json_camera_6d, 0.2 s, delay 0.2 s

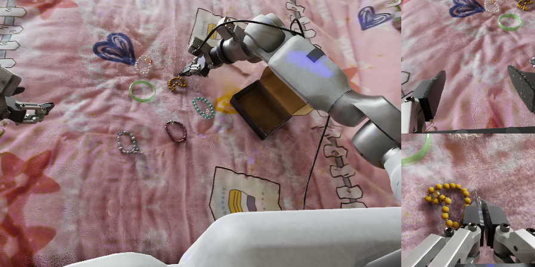R -55 -180 1042, -69 20 70, 26 -84 49, 6. L -348 -75 739, 17 -22 96, 89 46 -5, 68. Camera 873, 18 -45 -87
{"right": {"position": [-0.055, -0.180, 1.042], "rotation": [-0.680, -0.513, -0.523, 0.257, -0.835, 0.486], "gripper": 0.006}, "left": {"position": [-0.348, -0.075, 0.739], "rotation": [0.427, -0.861, -0.276, 0.889, 0.456, -0.048], "gripper": 0.068}}

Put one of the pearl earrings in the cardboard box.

{"right": {"position": [-0.053, -0.181, 1.038], "rotation": [-0.680, -0.513, -0.524, 0.257, -0.836, 0.484], "gripper": 0.000}, "left": {"position": [-0.348, -0.075, 0.740], "rotation": [0.426, -0.861, -0.276, 0.889, 0.456, -0.049], "gripper": 0.070}}
